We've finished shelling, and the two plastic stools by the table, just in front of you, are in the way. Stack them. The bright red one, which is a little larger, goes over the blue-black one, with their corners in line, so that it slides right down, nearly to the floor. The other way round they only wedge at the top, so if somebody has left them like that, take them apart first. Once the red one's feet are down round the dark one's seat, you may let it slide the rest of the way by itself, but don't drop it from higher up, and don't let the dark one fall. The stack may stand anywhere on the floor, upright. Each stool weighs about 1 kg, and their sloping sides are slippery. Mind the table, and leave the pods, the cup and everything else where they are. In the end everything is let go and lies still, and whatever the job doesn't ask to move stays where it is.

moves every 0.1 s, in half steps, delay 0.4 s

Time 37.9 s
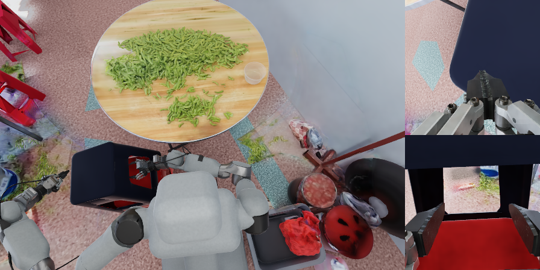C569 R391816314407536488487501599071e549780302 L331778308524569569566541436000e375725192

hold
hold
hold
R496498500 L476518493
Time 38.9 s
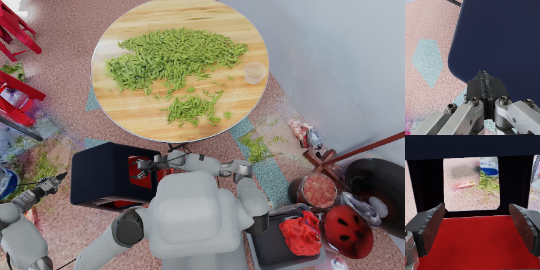C569 R392816314408536487487501599071e550779304 L326782306524569568565541436000e373724195

R488496497e491490518 L476564499
R488496497 L486558501
R486494497 L496560504
R486494497498500502500 L504564510
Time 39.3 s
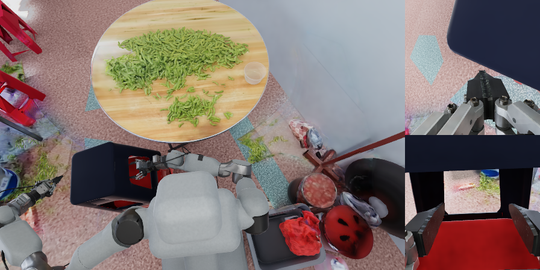C569 R390815314407536487487501599071e549779304 L316790304524569568565541436000e369722200

R490496498 L506548506
R492496500 L516526509e510534496
R490494498e491492512 L525516515e519538487
R490494498e493492512 L537504520
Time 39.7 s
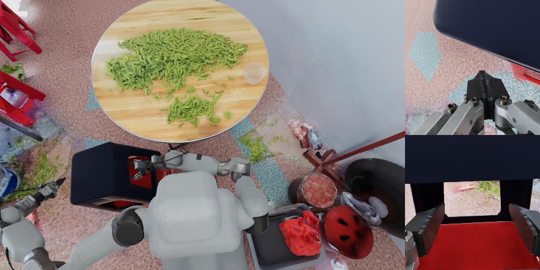C569 R388814313407535487487501599071e547778306 L315805303524569568566541437000e367724204

R496496498 L537496520
R508504500 L535490516
R518510503 L534492508
R528518505500500498500 L536490510e519516479
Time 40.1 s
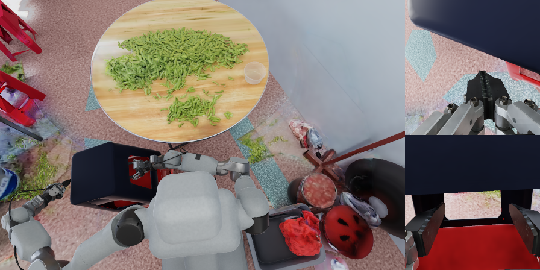C569 R387813313407535487487502599071e546777307 L318810303524570568566540436000e369728203

R530520503500500496500 L534488510e519518481
R526518499500498496500 L531486514
R522514501e518492509 L527484517
R518512505502500496500 L523490513
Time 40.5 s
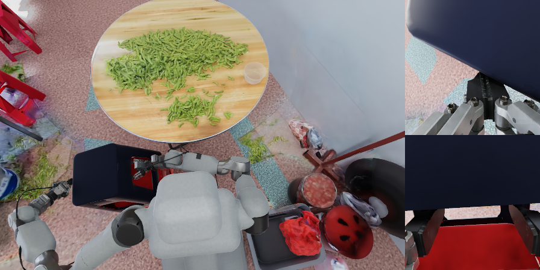C569 R389815314407535488487501599071e548776308 L325809305523570568566540436000e372730199

R510508504 L516494509
R508504504 L514496507
R510504504 L516496507
R512508505 L520494507
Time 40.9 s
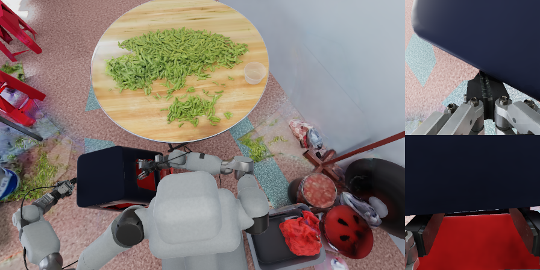C569 R394818314408537486486501599070e552776308 L330807307523569568566540437000e375732196

R512508505500502498500 L518494505
R510506504 L516496505
R504502504 L510498504
L504498504e504510500
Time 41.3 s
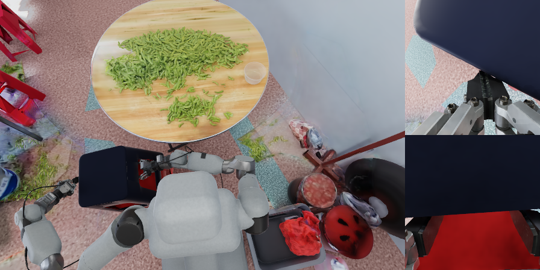C569 R396819314408538487486501599070e554775309 L332807307523569568566540437000e376732195

L504498502e504510500
L502496506
L502496508
L502496508
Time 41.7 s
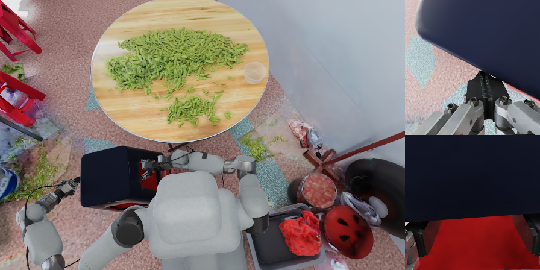C569 R397820314409539487486501599070e555775308 L334806307523569568566540436000e376732194

L502496506
L502498504
L502498504
hold
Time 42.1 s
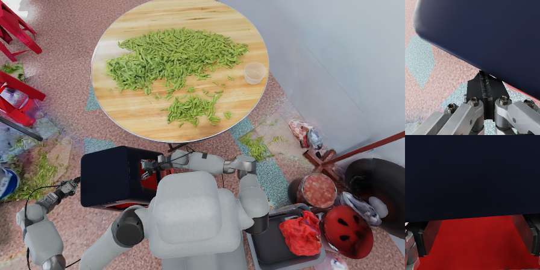C569 R397820314409539487486501599070e555775308 L334806307523569568566540436000e377733194

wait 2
R516508503500498500500 L516496501498496496500
R530516505 L532492502494492492500
R540522510502498496500 L542490498492492492500
R540522508 L540494492490490492500
R540524508502498496500 L544494492492490492500
R542528508 L546494494492492492500
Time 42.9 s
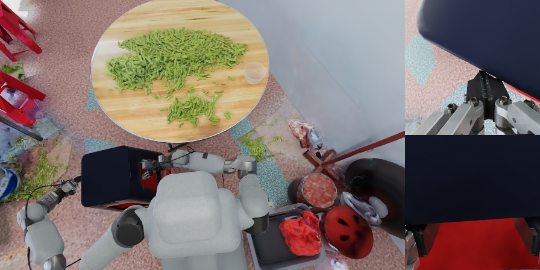C569 R400821315409539486486501599070e557775308 L337805309524569568569538438000e378733193

R526518503 L530498493494496494500
R522516501500498498500 L526500495496496494500
R522516499 L526502491494494494500
R526520503500496496500 L530500493494496494500
